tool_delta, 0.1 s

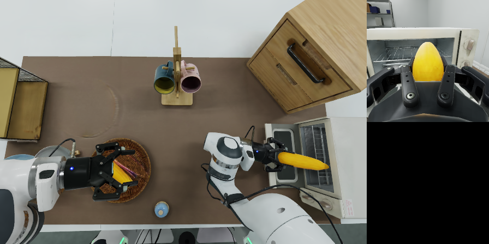R 430 617 -48, 98 -3 -22, -22 0 -98, 49. L -131 454 -56, 90 42 6, 24 -38 -89, 87. Camera 758, 1 99 16, 100 -1 0

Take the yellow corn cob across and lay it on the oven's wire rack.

R491491542486497500460 L500500500500500500499
